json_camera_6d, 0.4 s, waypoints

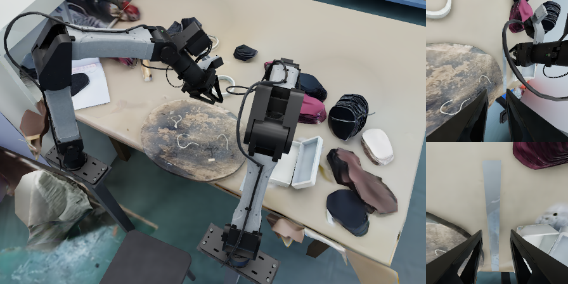R 181 -42 1005, -1 56 83, 92 33 -21, 47. L 7 -126 926, 60 56 58, 71 -3 -70, 30. Camera 869, -1 -53 -85
{"right": {"position": [0.181, -0.042, 1.005], "rotation": [0.390, -0.761, 0.518, 0.921, 0.326, -0.214], "gripper": 0.047}, "left": {"position": [0.007, -0.126, 0.926], "rotation": [0.377, -0.831, 0.409, 0.709, -0.025, -0.705], "gripper": 0.030}}

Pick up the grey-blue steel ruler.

{"right": {"position": [0.179, -0.043, 1.008], "rotation": [0.395, -0.763, 0.511, 0.919, 0.330, -0.217], "gripper": 0.046}, "left": {"position": [0.040, -0.104, 0.927], "rotation": [0.383, -0.790, 0.478, 0.680, -0.110, -0.725], "gripper": 0.030}}
